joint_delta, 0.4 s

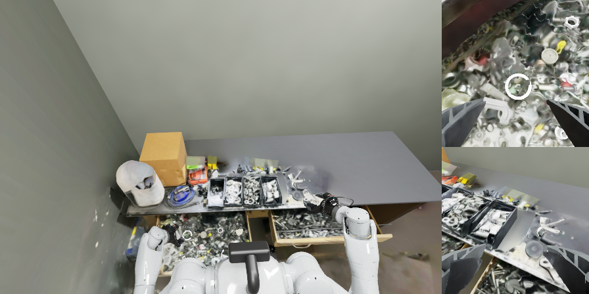R joints -129 -43 150 -122 35 51 52, 359 -401 377, 74 32 -59, 40 -92 1, 79. L joints 123 -48 -112 -109 7 32 -62, 292 346 106, 33 -32 -89, -72 -69 -2, 79. Camera -76 76 1334, 65 -1 -76, -4 -100 -2

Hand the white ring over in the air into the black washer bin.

L382549666572547528502500
